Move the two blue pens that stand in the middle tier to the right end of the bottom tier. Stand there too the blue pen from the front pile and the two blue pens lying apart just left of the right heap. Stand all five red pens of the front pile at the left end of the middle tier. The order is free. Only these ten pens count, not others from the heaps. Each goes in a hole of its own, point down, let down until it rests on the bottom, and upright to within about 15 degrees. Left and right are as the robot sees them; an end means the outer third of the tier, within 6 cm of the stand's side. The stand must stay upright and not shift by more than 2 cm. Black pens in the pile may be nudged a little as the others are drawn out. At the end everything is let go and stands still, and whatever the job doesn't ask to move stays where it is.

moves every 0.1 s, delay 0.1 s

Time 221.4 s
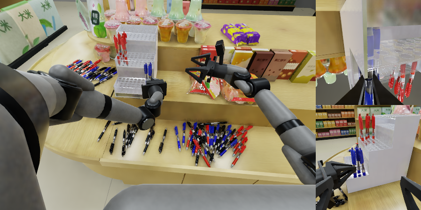C546 R533585389408500538538501592089e593584280 L493606394476508597403499476009e454548301

L499505499
L499503500
L499503500
L499503500
L499503500
L499502500
L499502500
L499502500
L499502500
L499502500
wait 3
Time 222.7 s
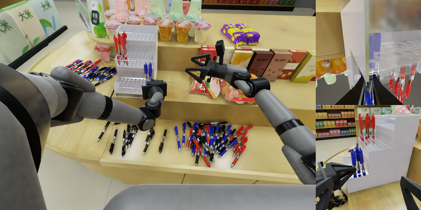C546 R533585389408500538538501592089e593583280 L493607394476508597403499476009e454549301

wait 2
R500503499501499498460 L499501500500500500514
R500505498502497497460 L499501500500500500509
R498510494504494494460 L500501497500500500507
R497513491506491492471 L503500495
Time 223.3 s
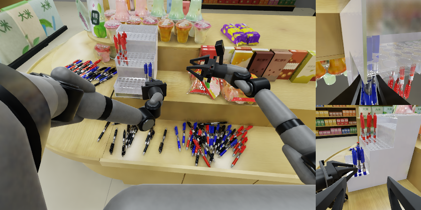C546 R533586388406503535535497594038e594583281 L492608394476508597403499476018e454549300

R497517488507488490486 L504498490
R498518487508487488500 L506498484500501498500
R496517486508487488500 L503497483497501493500
R496516485508486488500 L498495484496500490500
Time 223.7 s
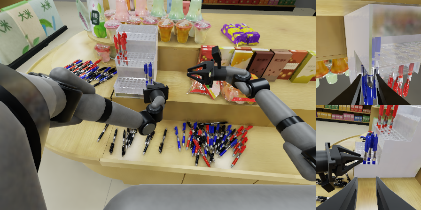C546 R532592383403513521519484597024e594581283 L495609389477511597403501476018e452548300

R496516484508486488500 L494495485494499487500
R496515485508486489500 L493496487493499484500
R494515484509486489500 L491494489492499483500
R495516484508487488500 L488493490492499483500
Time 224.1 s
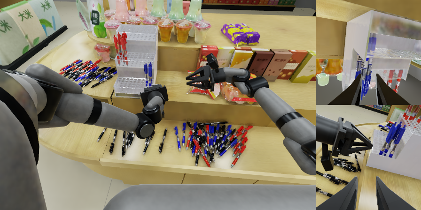C546 R531599377404528504496472596024e593578285 L493608382479525595405517475018e445545297

R495515483508486488500 L486493491492499483500
R496515484508486488500 L485494493492499483500
R496516485508486489500 L485496494492499483540
R495516484508486489500e501487508 L485498493491499483540
